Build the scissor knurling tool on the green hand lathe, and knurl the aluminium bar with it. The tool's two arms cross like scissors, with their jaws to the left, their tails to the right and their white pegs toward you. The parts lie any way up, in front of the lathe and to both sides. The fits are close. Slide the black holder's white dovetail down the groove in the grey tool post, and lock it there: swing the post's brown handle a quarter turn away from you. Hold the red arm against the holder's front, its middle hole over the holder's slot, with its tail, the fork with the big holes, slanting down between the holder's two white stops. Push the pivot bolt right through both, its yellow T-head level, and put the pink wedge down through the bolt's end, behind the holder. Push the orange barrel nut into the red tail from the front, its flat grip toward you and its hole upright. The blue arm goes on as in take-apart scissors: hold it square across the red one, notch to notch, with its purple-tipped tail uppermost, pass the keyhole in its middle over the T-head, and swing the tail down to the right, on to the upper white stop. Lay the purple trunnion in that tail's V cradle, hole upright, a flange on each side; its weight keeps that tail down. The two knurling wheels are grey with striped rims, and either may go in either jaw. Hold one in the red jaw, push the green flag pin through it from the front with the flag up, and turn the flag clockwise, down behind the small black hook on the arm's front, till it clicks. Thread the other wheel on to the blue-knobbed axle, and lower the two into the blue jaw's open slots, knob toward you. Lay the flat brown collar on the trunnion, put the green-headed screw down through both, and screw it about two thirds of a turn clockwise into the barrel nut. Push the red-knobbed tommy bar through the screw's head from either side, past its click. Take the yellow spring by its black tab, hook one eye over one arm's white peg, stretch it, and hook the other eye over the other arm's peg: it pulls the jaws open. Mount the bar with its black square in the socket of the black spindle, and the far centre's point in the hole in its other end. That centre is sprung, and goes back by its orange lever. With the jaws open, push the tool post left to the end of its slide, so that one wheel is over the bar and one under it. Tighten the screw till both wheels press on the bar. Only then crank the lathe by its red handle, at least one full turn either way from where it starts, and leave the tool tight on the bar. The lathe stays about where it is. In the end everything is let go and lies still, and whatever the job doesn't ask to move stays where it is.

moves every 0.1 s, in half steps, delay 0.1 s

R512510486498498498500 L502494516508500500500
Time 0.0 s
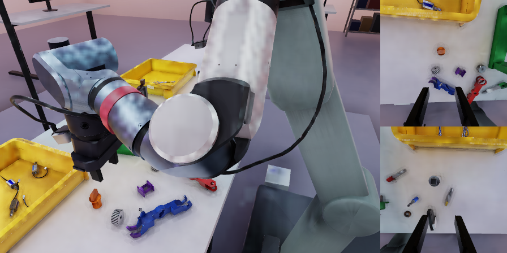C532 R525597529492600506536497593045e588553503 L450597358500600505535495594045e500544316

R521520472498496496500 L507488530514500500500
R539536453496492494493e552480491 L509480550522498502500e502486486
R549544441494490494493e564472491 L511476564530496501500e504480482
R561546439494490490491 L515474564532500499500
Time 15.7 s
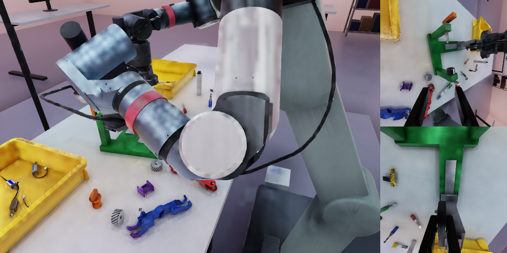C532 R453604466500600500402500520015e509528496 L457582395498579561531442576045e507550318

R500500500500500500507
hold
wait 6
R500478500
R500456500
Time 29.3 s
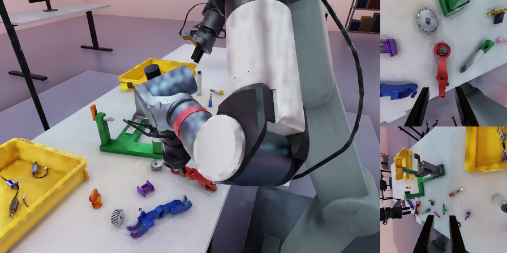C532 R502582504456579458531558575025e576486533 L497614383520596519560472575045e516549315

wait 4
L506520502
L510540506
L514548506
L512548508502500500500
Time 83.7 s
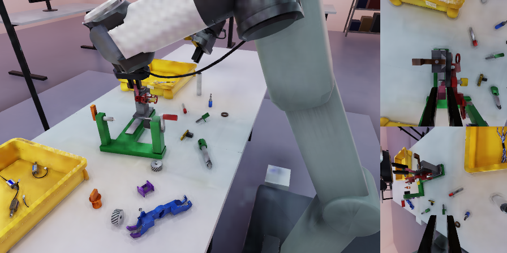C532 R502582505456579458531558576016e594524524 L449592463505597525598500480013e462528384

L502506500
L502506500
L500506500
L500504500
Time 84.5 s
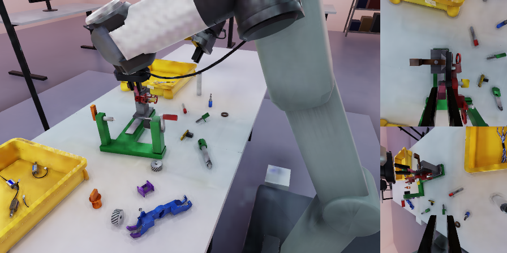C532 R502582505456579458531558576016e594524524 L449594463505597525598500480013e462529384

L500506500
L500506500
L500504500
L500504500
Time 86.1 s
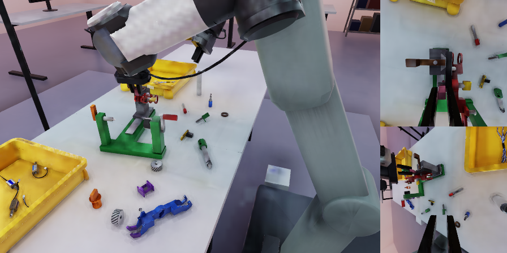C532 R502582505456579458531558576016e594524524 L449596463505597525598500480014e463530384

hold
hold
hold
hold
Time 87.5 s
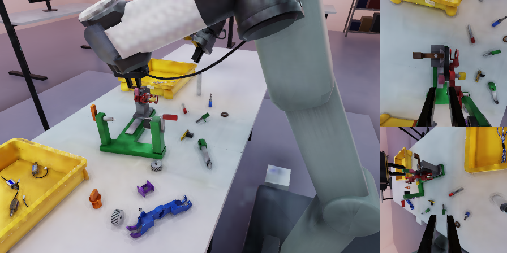C532 R502582505456579458531558576016e594524524 L448588458506597524598499480020e460526379

L472476398492498502500
L476492386490498502504
L480500386492498502500
L484504384492498500506e508502408
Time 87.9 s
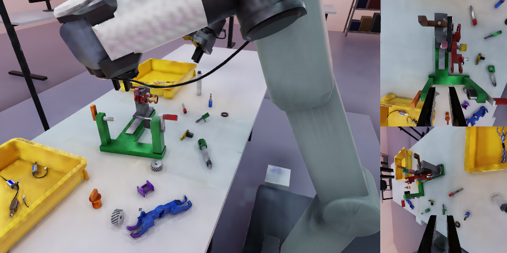C532 R502582505456579458531558576016e594524524 L443584437504598519598500481022e457523363

L484502382492498500500e512498412
L484508384492498500500
L486514384490498502500
L488524388490498502500
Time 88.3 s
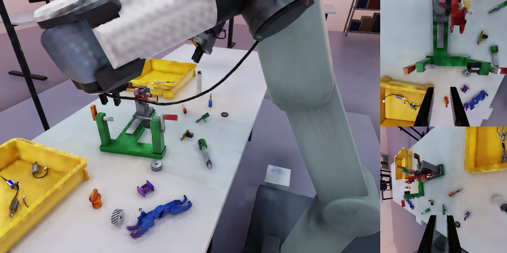C532 R502582505456579458531558576016e594524524 L440585413504599514598499481026e459521344

L490532388490498500500
L490542390490498500505
L492550394492498500505
L494558398492498500500
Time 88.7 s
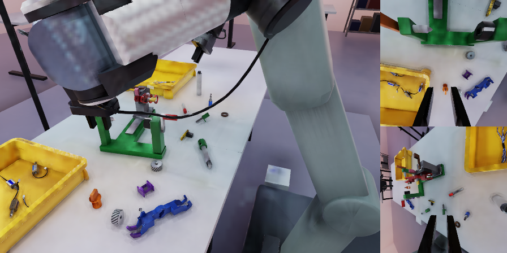C532 R502582505456579458531558576016e594524524 L438592391503600508598499482030e465518330

L494562398490498500500e533508457
L496562404490498500500e531510465
L498560410492498500500
L499546428492498500500
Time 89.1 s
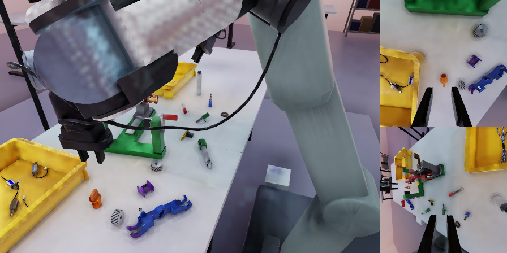C532 R502582505456579458531558576016e594524524 L436604372502600503598499482031e471519321

L499534444494498500500
L500516474
L502506488
hold
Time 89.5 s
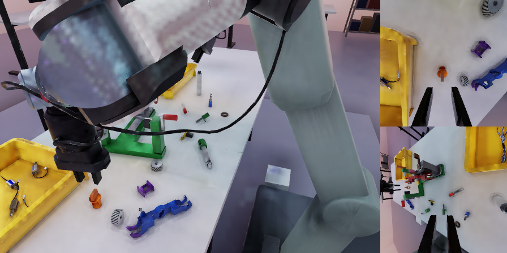C532 R502582505456579458531558576016e594524524 L436610363502600500599498483031e473519319

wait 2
L500522498500500502495
L500542498500502502495
L506550498502502500493
L504550500502502502495
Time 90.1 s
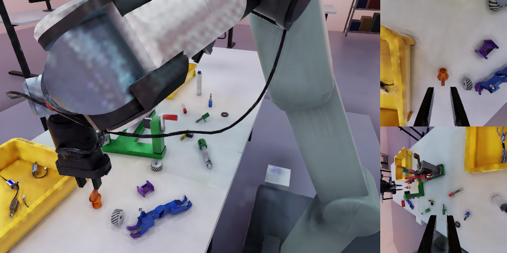C532 R502582505456579458531558576016e594524524 L436615363500600500598500482026e473522320

L502542500
L504532502
L500516500
L502506500
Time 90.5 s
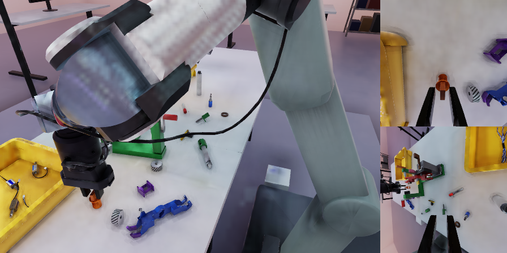C532 R502582505456579458531558576016e594524524 L436623363499600501598501481022e474526321

L500500500500500500477
L500500500500500500477
L500500500500500500492
L500500500500500500492
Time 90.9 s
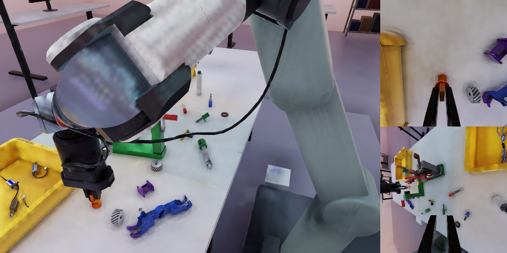C532 R502582505456579458531558576016e594524524 L436623363499600501598501481009e474526321

L500500500500500500492
L500500500
L500500500
L500484500
L500468500
L498460500
L498460500
L498476500
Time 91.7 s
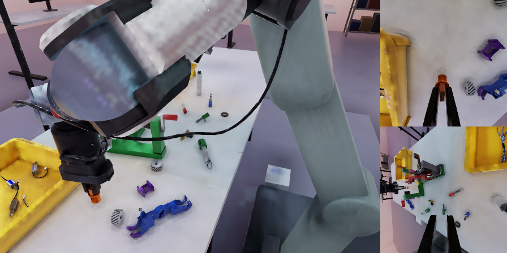C532 R502582505456579458531558576016e594524524 L436617363500600501598500481009e474523320

L498492500
hold
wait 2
L508484516
L517468532
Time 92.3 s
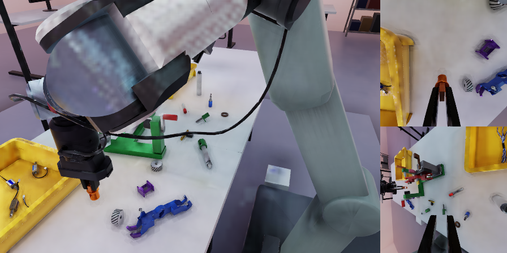C532 R502582505456579458531558576016e594524524 L437615363500600500598500482009e474521319

L523448554
L531436565
L535428575
L535426575500502500492
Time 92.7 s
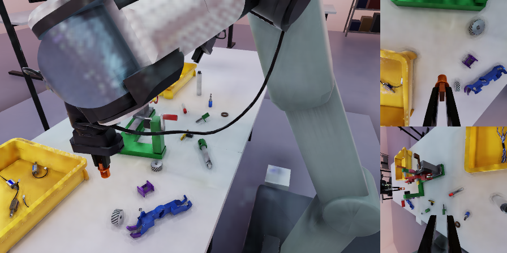C532 R502582505456579458531558576016e594524524 L443604374500600500598500483009e471519321

L537426579
L537426581
L539426581
L540424583
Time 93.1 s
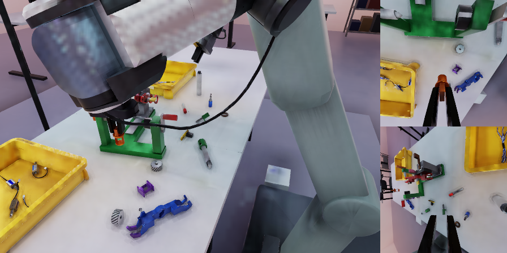C532 R502582505456579458531558576016e594524524 L452588390501600499599499483009e466519328

L544436589
L546446593502502500492
L552478597
L552504601e476504604
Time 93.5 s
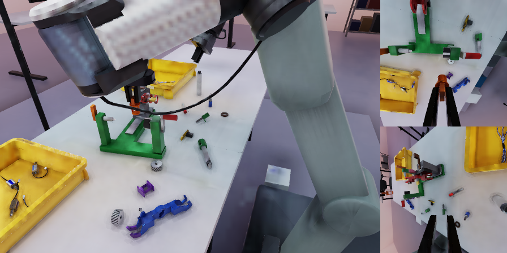C532 R502582505456579458531558576016e594524524 L461576407501600500599499483009e460521344

L552536595e486506598
L546554587498502500492
L547566581
L547570579
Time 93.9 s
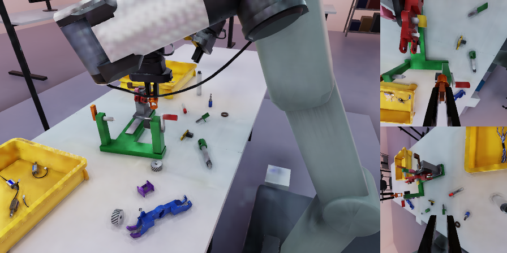C532 R502582505456579458531558576016e594524524 L471585426501600499599499483009e458526364

L547572577e519522580
L547572577e525518582
L541570577
L545570579
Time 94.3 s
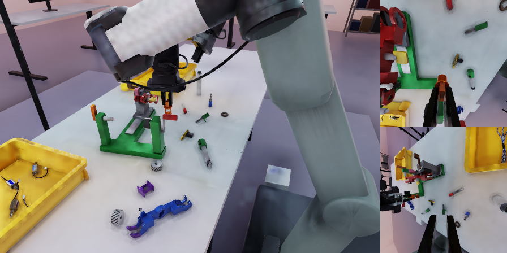C532 R502582505456579458531558576016e594524524 L480600443501600499599499483009e463532381

L541564569
L537558557
L523552534
L514546516
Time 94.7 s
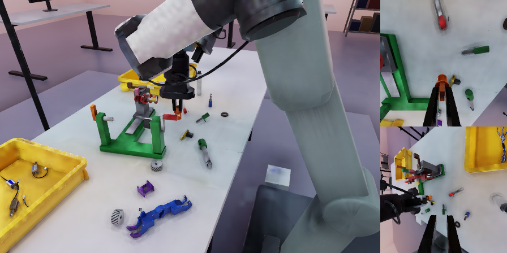C532 R502582505456579458531558576016e594524524 L487613456501600499599499483009e472537394

L504542504
L504540502
L502524500
L502508500
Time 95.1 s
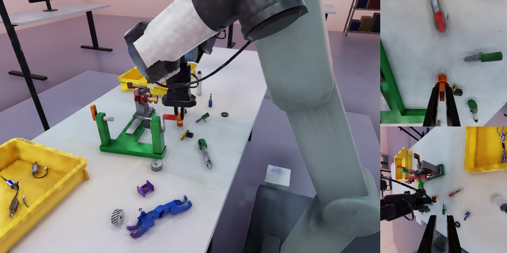C532 R502582505456579458531558576016e594524524 L488621457501600499599499483009e476540396

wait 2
L500502500
L500504500
L500506500
L502506500
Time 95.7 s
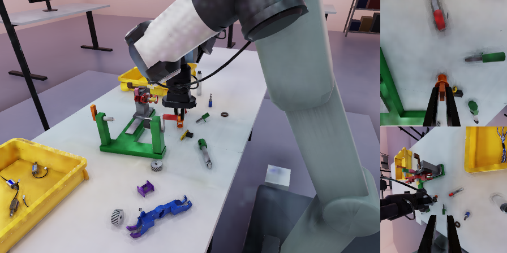C532 R502582505456579458531558576016e594524524 L488622457501600499598499483009e476541396

L502506500
L500504500
L500504500
L500504500
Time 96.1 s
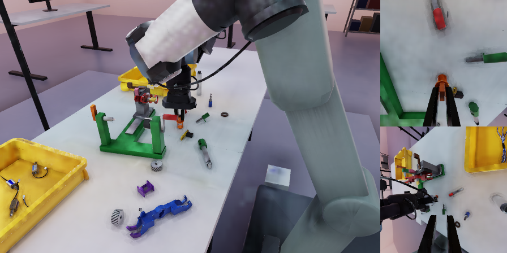C532 R502582505456579458531558576016e594524524 L488623457501600499598499483009e477541397

L502506500e496492506
L500506500e496490506
L500500500
hold
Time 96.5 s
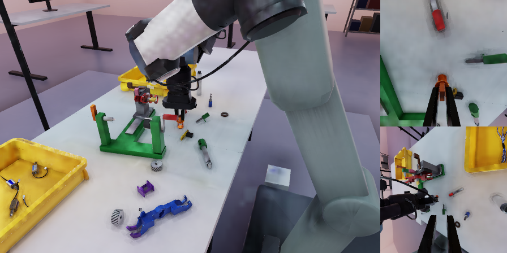C532 R502582505456579458531558576016e594524524 L488623457501600499598499482009e476540398

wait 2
L500500500500500500514
L500500500500500500512
L500500500500500500508
hold
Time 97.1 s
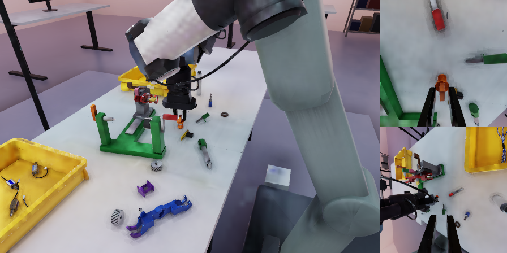C532 R502582505456579458531558576016e594524524 L488623457501600499598499482019e476540398

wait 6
R498506492498506494500 L500478500
R496512482496512490500 L500456500
R491516472494516484500 L498446484506490496500
R489522466492522478500 L495448466510480494500
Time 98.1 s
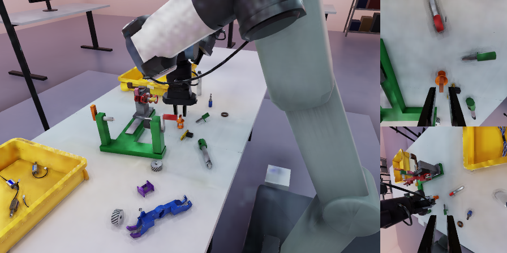C532 R501584502457580459540558571016e592524525 L489617457502600500599498484019e473538395

R485524462492524478500 L493452448510472492500
R485526458490524478500 L495450444512470490500
R485526458490524476506 L495450440512468490500
R485524458490524476506 L495450440512468490500
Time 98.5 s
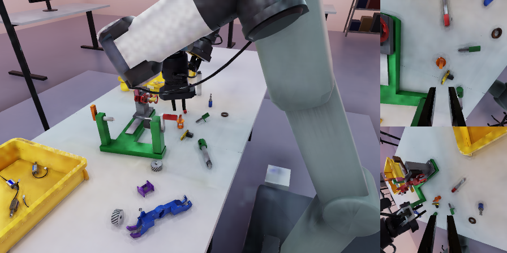C532 R499590494464584460563553557017e585527526 L488606447507599510600492505019e466536380

R485524458490524478500 L495450440514468490500
R485526460490524478500 L495450440514468490500
R485526460490526476500 L495450440512468488500
R485524458490526476500 L495450442512466488500
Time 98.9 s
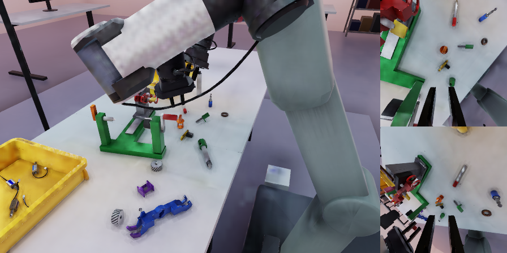C532 R496596486472587460581544538021e577534524 L488595435512597522594482528019e462534360

R485524458490524478505 L489454442514466490500e514488398
R485526460490524476505 L487460440514468492500e522482396
R485526458490526476500 L479470440512466490500
R483526458490526478500e463540469 L471474441512468490500
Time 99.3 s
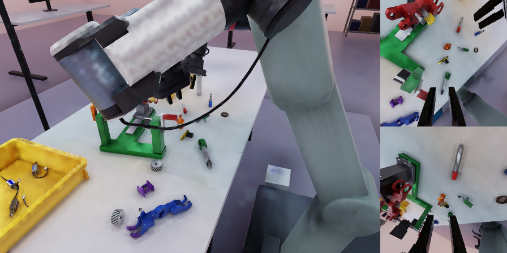C532 R494601478480588458594529517026e569542520 L485585424512593535583471548019e465529339

R485526458490524476500e465540467 L461482441512466490500
R485526458488526476500 L455490441512466490500
R485524460490526478505 L447500441510466490500
R489524462492524478505 L443504439510466490500
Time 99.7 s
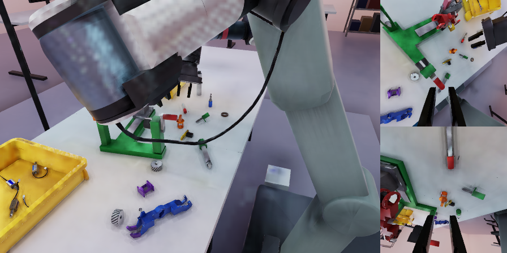C532 R491607469487588454599513495027e562549514 L477581413510587548566459562019e472518319

R489518470492518482500 L439506439510466490500
R492514478494512488500 L439506439510466490500e537438459
R496506488498506494500 L443506443510468490500e529444471
R500502496 L447508445508468490500
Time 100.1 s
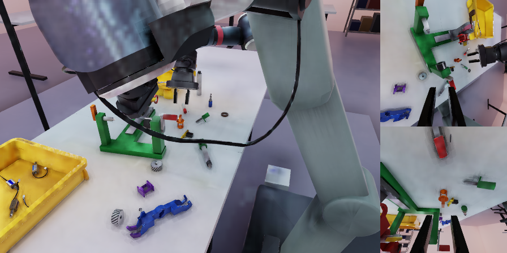C532 R489611464491587451599501483030e557552510 L465581403504581558546447571019e480504309

L457506455506476492500
L469504465504484494500
L486504482502490498500
L496502492
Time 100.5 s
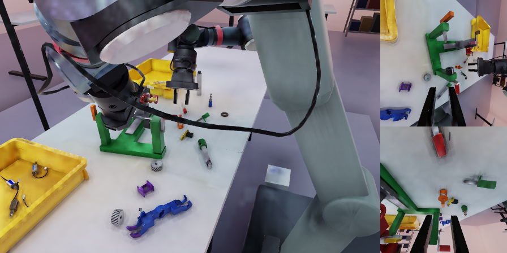C532 R489611463491587451598500483030e557552510 L457581395499578562532441575019e483496307

L502502498
hold
hold
hold
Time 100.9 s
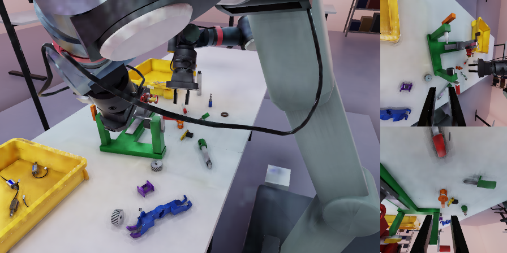C532 R489611463491587451598500483030e557553509 L457582395498578562531441575019e483496307

hold
R500518492500500500495
R498536484500500498495
R500542478498500498494
R498540478
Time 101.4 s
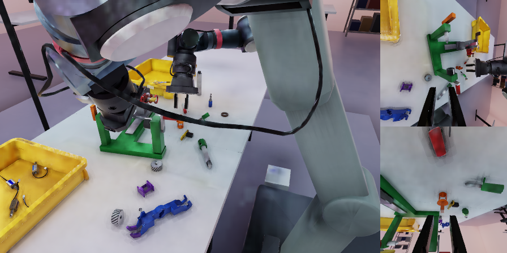C532 R489616461492587451599500483025e556554507 L457582394498578562531442575019e483496307

R498532482
R500526484
R500514492
R500502496
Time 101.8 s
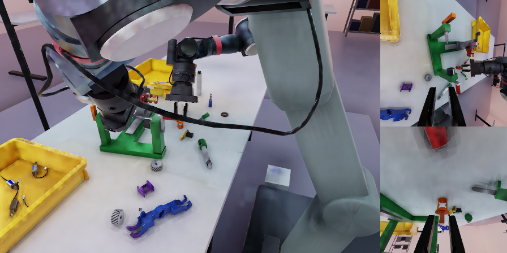C532 R488622458492587451599499483023e555556504 L457582394498578562531442575019e483496307

R500500500500500500477
R500500500500500500477
R500500500500500500491
R500500500500500500492
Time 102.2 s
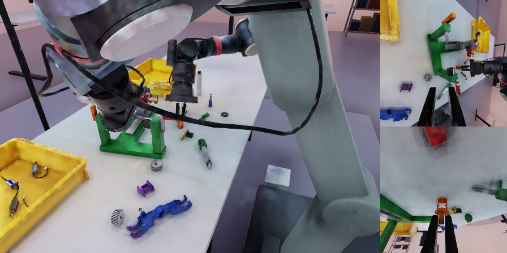C532 R488622458492587451599499483009e555556504 L457582394498578562531442575019e483496307

R500500500500500500491
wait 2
R500482500
R500466500
R496460502
R498462502
R498478502
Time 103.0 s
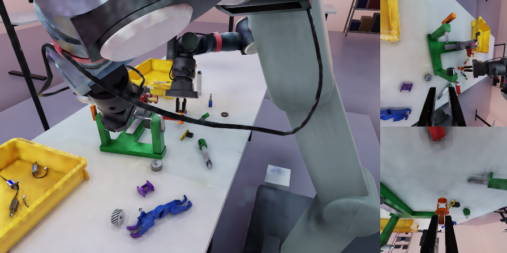C532 R489616458492587451599499483009e555555506 L457582394498578562531442575019e483496307

R498492502
hold
hold
R498498502506496504491
R496498504510490508491
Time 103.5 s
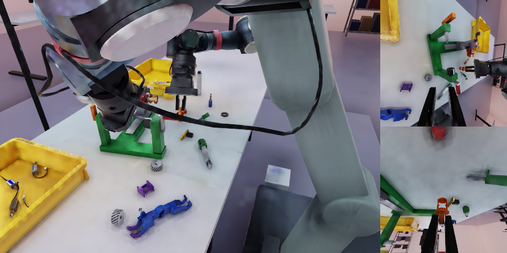C532 R488614458492587451599500483009e555555506 L457582394498578562531442575019e483496307

R496498504516484512491
R496498508522482516491
R496498508524480518491
R498498508524478518491
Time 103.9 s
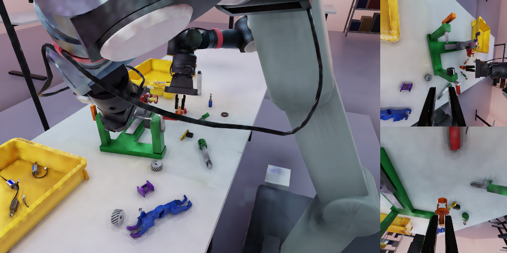C532 R487614460488592463599511496009e555554507 L457582394498578562531442575019e483496307

R496498506524478518491
R496498508524480518491
R496498508526478518491
R498498508526478518491
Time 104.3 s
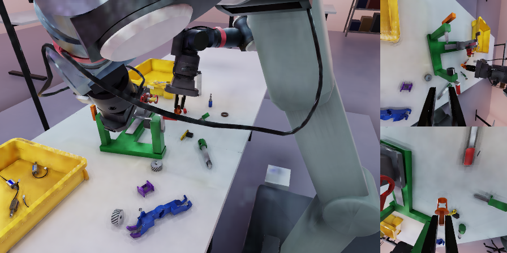C532 R486614462480596478596523514009e554553508 L457582394498578562531442575019e483496307

R496496506524478518492
R496498506524478516491
R496498506524480516491
R498498506524480518491e510506496
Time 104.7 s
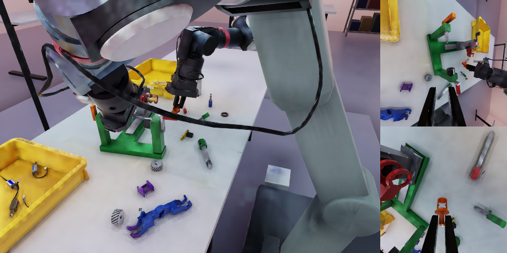C532 R485613463470595492589531534009e554553509 L457582394498578562531442575019e483496307

R498498508524478518491e512506496
R502500504524478516491
R500500506524480516491
R500500506524480516491
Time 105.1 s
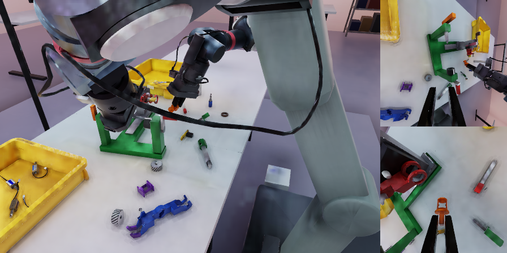C532 R484612465458590505577534554009e556553509 L457582394498578562531442575019e483496307

R498500506524478518491
R500500506524478518491
R502500506526480516491
R500500506524480516491
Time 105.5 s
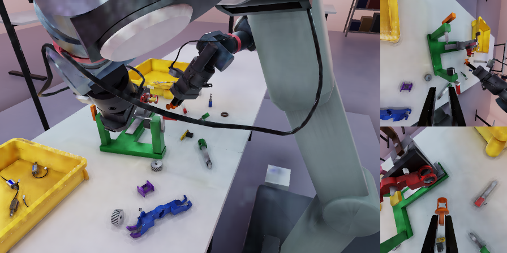C532 R483611467444582514563531571009e557553509 L457582394498578562531442575019e483496307

R500500506524478516491
R502502508526478516491
R500502506524480516491e522502500
R500502508524480516491e522502500
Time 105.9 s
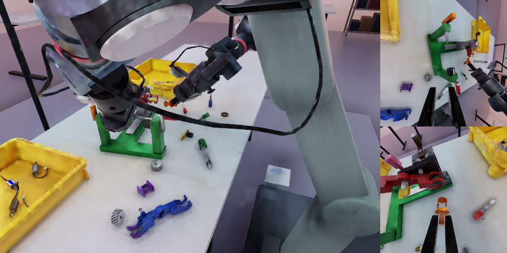C532 R481610468431571518547523585009e559553510 L457582394498578562531442575019e483496307

R502502508524480516491
R502502508526480516491
R502502506524480516491
R502502506522480514491
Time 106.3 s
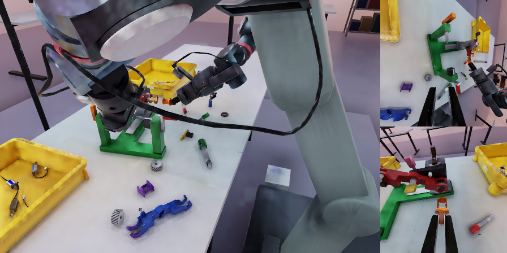C532 R480610470420557519531511594009e562553510 L457582394498578562531442575019e483496307

R488502510514488508491
R472502511508494504491
R476498506
R492498500
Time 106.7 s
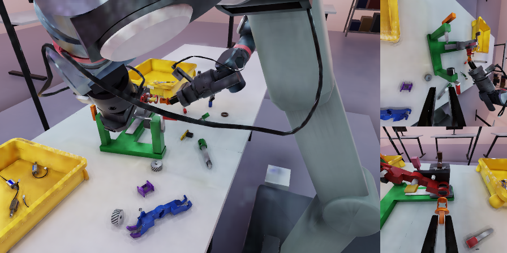C532 R477610472416551518523504597009e562552511 L457582394498578562531442575019e483496307

hold
hold
R496498500500502498491
R494496500498502496491
R488494500
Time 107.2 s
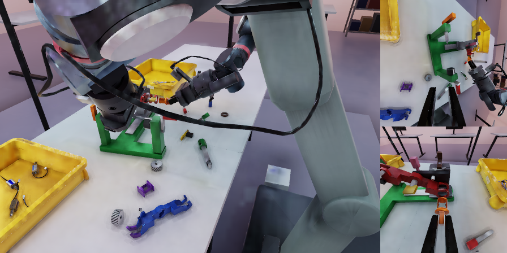C532 R477610472416552518523503597009e561552511 L457582394498578562531442575019e483496307

R486496504500500498491
R490498504
R494498502
hold
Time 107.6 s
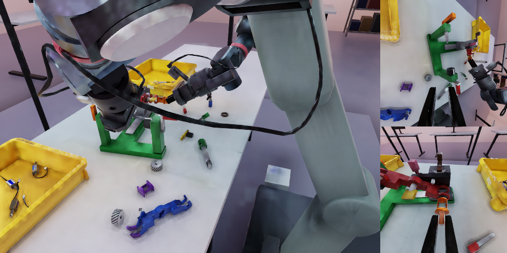C532 R475609472417553518523504597009e559551511 L457582394498578562531442575019e483496307

hold
R498498502
R498498502
R496498502
R496498502
R494498502
